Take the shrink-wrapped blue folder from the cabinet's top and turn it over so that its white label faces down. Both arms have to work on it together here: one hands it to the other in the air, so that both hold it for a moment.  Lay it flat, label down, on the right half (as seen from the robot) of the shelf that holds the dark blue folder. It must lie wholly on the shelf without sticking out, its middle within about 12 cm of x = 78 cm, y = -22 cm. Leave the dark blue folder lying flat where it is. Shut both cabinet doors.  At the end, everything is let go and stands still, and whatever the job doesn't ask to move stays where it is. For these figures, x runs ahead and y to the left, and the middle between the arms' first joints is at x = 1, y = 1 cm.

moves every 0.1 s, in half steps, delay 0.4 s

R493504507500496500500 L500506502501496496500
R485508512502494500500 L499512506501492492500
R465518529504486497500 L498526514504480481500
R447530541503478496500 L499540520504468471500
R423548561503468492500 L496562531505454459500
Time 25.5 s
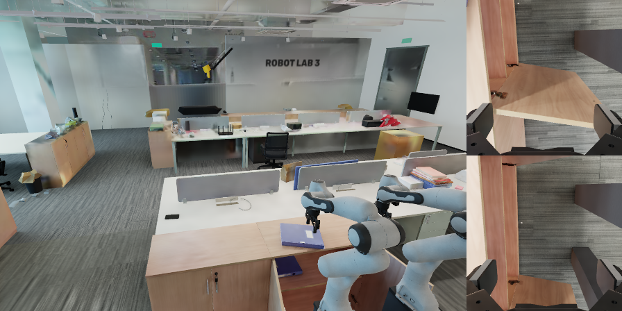C522 R746751578500600497521497402085e771664465 L626749558498600497515497401085e647664443

R405560577503462490500 L493580537504446451500
R393568593504458487500 L492592543505438445500
R388572602504454487500 L490598548504436441500
R387574606504452485500 L490600548504434441500
R387572608504452485500 L490598548504434441500
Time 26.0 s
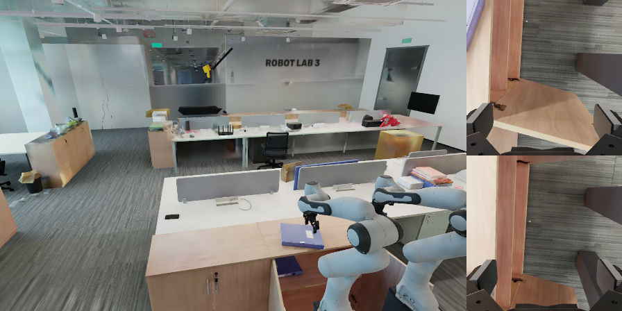C522 R737754584501600504532503405085e769662472 L627754561515599503532498405085e645662447

R387572610504452485500 L490596550504436441500
R387572610506452487500 L492596549504438441500
R385572610506452487500 L490598548505438443500
R385572608506450487500 L488600548505438445500
R383572608506450487500 L488604544503440445500
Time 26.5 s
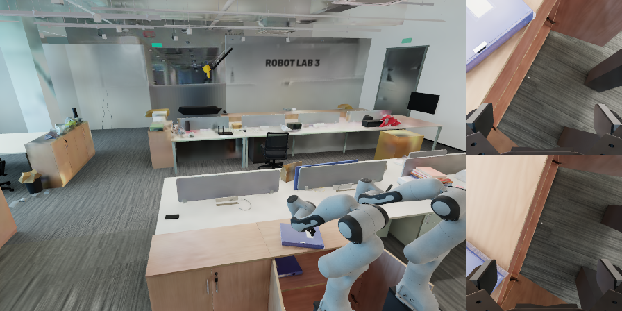C522 R714766603505599511559506420085e760657498 L625770571550583525568481429085e637658462

R381572609508452487500 L489606542501442443500
R379572609509452489500 L495606539498446440500
R377574609509452489500 L496608543498448438500
R377574609509452489500 L496612543496450436500
R378574611511452489500 L497618541496452436500
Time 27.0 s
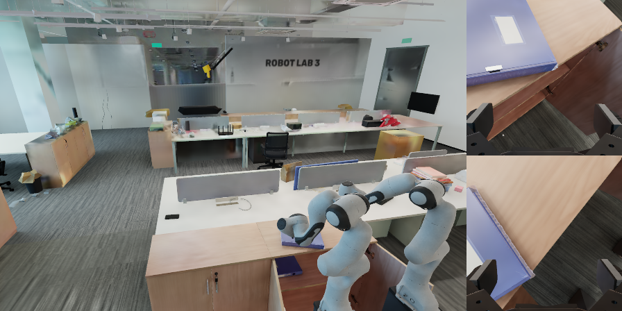C522 R695776618508598519579506439085e751660520 L625783578561560551579457456085e631658482

R381572609511452489500 L497622535495452434500
R383572608511454489500 L500626532497454432500
R398566598509460491500 L504626532497454430500
R411558590509464491500 L506624531496454428500
R433546573507472493500 L506620531496454426500
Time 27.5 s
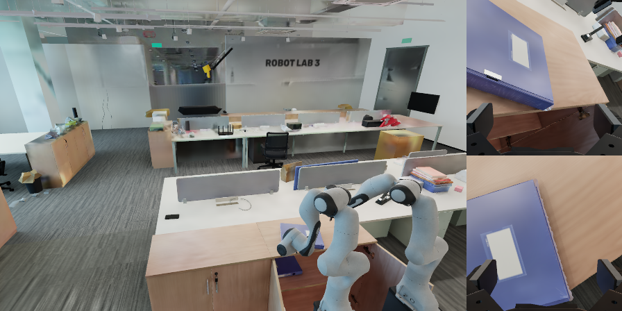C522 R674787635506596527593504464085e740671540 L627798585561533572563425481085e626667513

R453534559507478493500 L506614531496454428500
R473522540505486493500 L504600528498458436500
R488512528505492493500 L501588526498462442500
R496508519503494494500 L499566520500472456500
R500506512503496494500 L494548517501478466500
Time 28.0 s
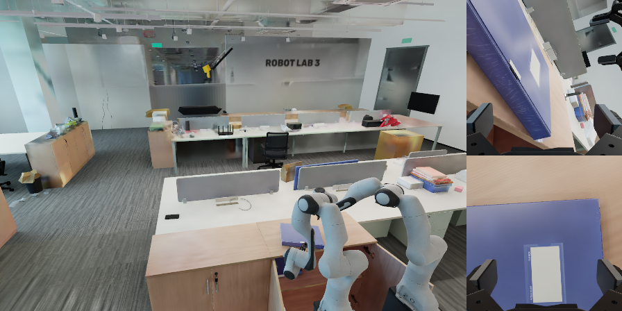C522 R658795647503595531599502484085e732684552 L630817590546511588528404497085e617690538

R501506510503496494500 L492530513501486480500
R503508510503496494500 L489516510502490488500
R501510508 L489508508501494492500
R501508506 L491506505501494494500
R499506504 L493506505501494496500
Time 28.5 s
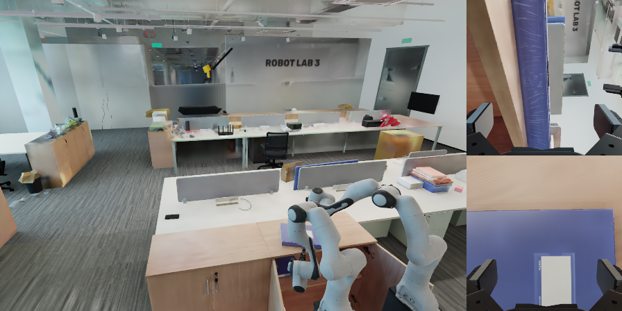C522 R656796650503594533599502486085e730687554 L632829592533501595503400500085e609708546

L494506503501494496500
L496506503
L498508500
L498508500
L498506500
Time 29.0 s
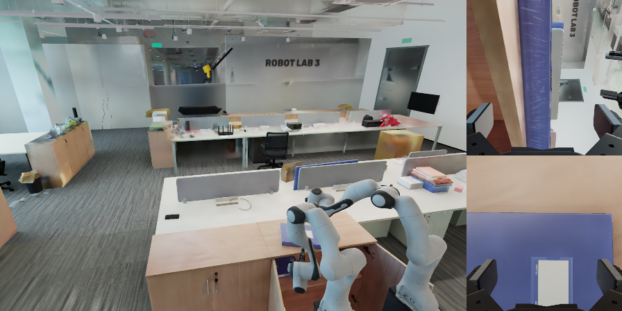C522 R656797651505594534599500488085e729688555 L631829593530500595501400500085e608710546

hold
hold
hold
L500496500
L502496500
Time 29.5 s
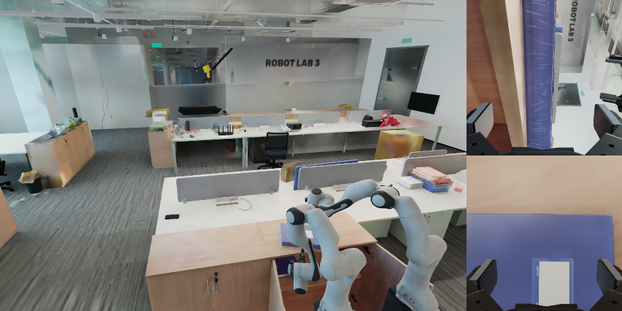C522 R656797651504594534599500488085e729689555 L630830593529499596500400500085e607712546

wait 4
R499506508 L500496500
R496514519502500502500 L500496502
R490534546508500503500 L501498504
R481554573513498504500 L501498506
R467580603517498508500 L501500510
R458602625519498510500 L502500512
R453612631521498509500 L502502516
R453614631521500509500 L500502516
R456610611519500510500 L500504516
